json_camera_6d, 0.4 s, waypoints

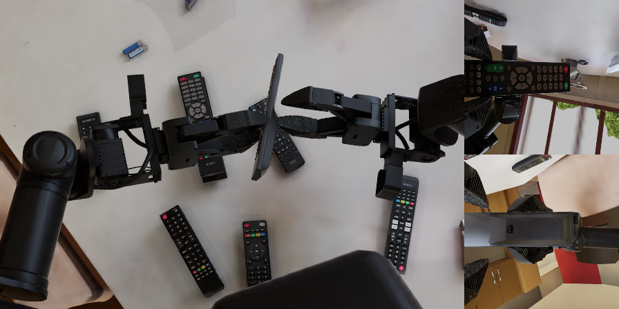R 73 -74 1015, -99 -13 -5, 10 -38 -92, 68. L 53 -42 1005, 96 -19 19, 11 -37 -92, 48. Camera 1224, 0 -17 -99
{"right": {"position": [0.073, -0.074, 1.015], "rotation": [-0.103, 0.914, -0.392, 0.099, -0.383, -0.918], "gripper": 0.068}, "left": {"position": [0.053, -0.042, 1.005], "rotation": [-0.242, -0.909, 0.339, 0.111, -0.373, -0.921], "gripper": 0.048}}

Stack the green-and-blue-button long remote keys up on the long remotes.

{"right": {"position": [0.112, -0.061, 1.033], "rotation": [-0.176, 0.744, -0.645, -0.104, -0.665, -0.739], "gripper": 0.095}, "left": {"position": [-0.009, -0.033, 1.043], "rotation": [-0.314, -0.926, 0.208, 0.496, -0.347, -0.796], "gripper": 0.005}}
